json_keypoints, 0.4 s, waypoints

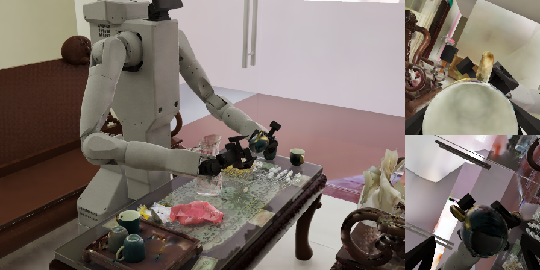R 596 -50 263, 31 93 17, 44 2 -90, 89. L 597 33 255, 22 -91 34, -90 -6 42, 72. Camera 1363 -1508 912, -53 77 -34, 82 57 0
{"right": {"points": [558.3, -162.3, 242.3, 571.9, -51.2, 311.7, 619.5, -49.2, 213.8]}, "left": {"points": [570.4, 142.2, 214.1, 555.3, 29.7, 274.4, 638.6, 35.3, 235.5]}}

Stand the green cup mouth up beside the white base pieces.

{"right": {"points": [557.9, -197.2, 240.4, 572.7, -85.0, 308.2, 619.1, -84.7, 208.5]}, "left": {"points": [536.7, 203.5, 219.5, 538.7, 85.4, 252.9, 585.4, 91.4, 231.1]}}
